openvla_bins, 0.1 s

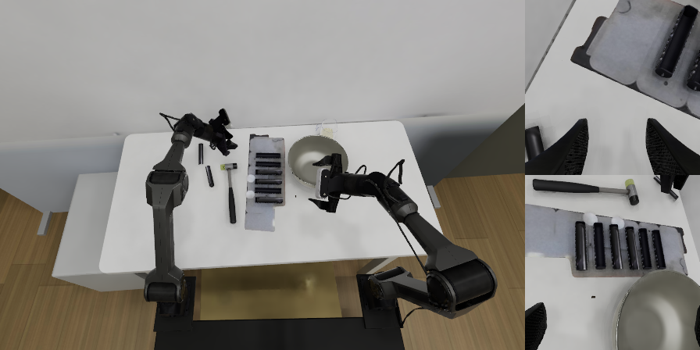R 156 21 889, -59 -3 81, 12 -99 6, 99. L -116 -128 1140, 59 16 79, 40 80 -45, 44. Camera 1007, -1 -49 -87

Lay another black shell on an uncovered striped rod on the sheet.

128 128 128 128 128 128 255 110 125 129 126 120 118 116
